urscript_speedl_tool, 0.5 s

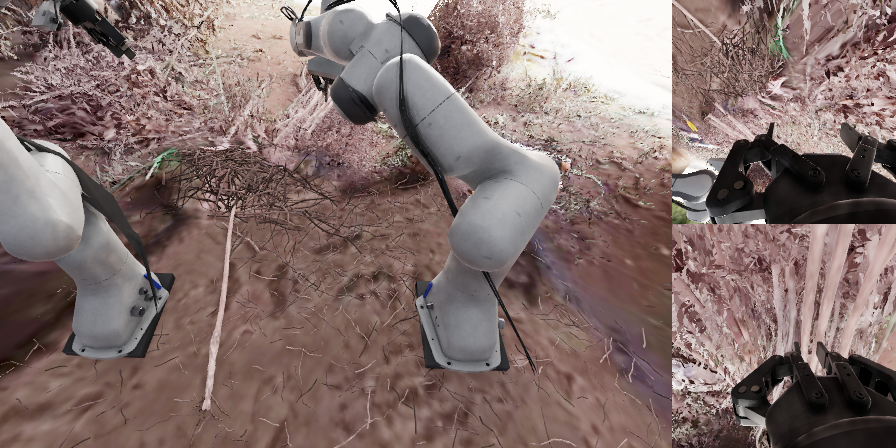R -19 647 1134, -6 99 13, -96 -9 27, 28. L -567 426 965, 40 91 12, -73 23 65, 88. Camera 773, 0 76 65, 100 0 0

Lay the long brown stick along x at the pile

speedl(in_tool([0.095, 0.025, -0.159, 0.00, 0.00, 0.00]), a=5) # right
rq_move(174) # right
speedl(in_tool([0.000, 0.000, 0.000, 0.00, 0.00, 0.00]), a=5) # left
rq_move(0) # left
